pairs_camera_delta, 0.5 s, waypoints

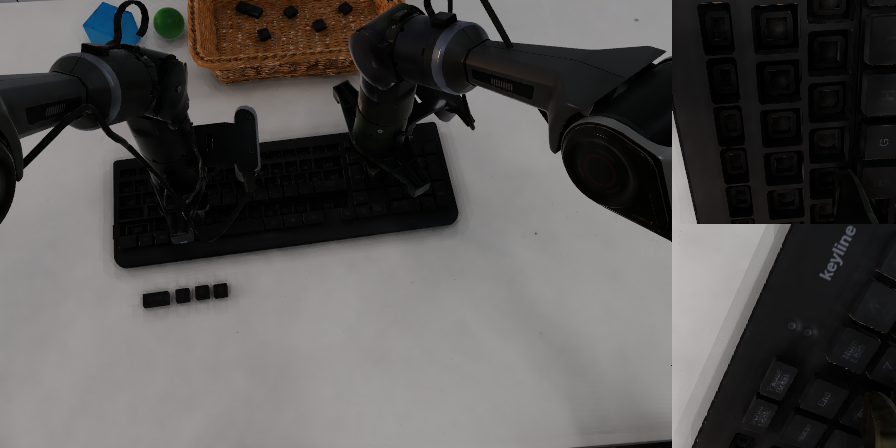R 51 -70 757, 0 43 90, 54 76 -36, 3. L -173 -25 735, -2 46 89, 15 88 -45, 30. Camera 684, 0 -44 -90

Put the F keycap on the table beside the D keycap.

R: position x=+1 y=+13 z=+26 rotation rx=-0.1 ry=-0.4 rz=+0.0 grip=+1 | L: position x=+1 y=-5 z=-1 rotation rx=+0.7 ry=+0.6 rz=-0.5 grip=+1
